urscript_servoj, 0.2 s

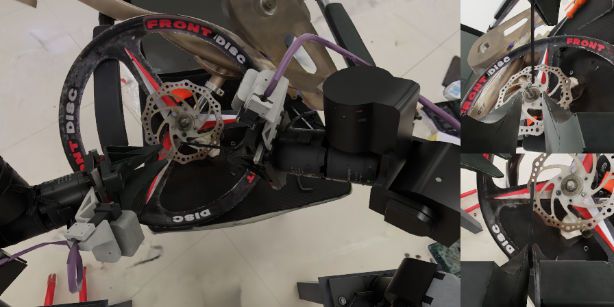R joints 43 65 45 -7 -20 -10, 224 -35 674, 39 81 -43, 90 -43 0, 3. L joints -32 51 21 19 37 58, 227 77 680, 35 -93 -14, -62 -11 -77, 22. Camera 57 3 1044, 42 -8 -90, -9 -99 5
servoj([0.7458, 1.1328, 0.7786, -0.1237, -0.3424, -0.1739]) # right
rq_move(247) # right
servoj([-0.5509, 0.8846, 0.3701, 0.3397, 0.6526, 1.0046]) # left
rq_move(190) # left

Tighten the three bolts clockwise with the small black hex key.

rq_move(255) # right
servoj([-0.5501, 0.8785, 0.3718, 0.3324, 0.6580, 1.0069]) # left
rq_move(189) # left
